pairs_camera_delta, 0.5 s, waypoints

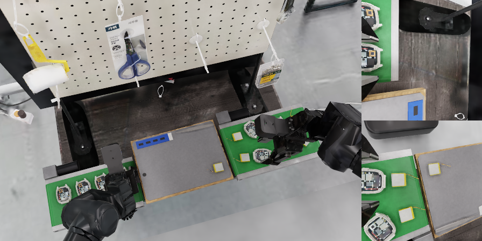R 237 86 1096, -42 40 82, -5 -91 42, 57. L -173 158 1148, -15 -16 98, 96 -25 11, 49. Camera 1198, 0 -42 -91

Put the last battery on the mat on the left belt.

R: rotation rx=+0.0 ry=+0.0 rz=-0.1 grip=+1 | L: position x=+48 y=-36 z=-71 rotation rx=+2.2 ry=+6.8 rz=+13.5 grip=-7
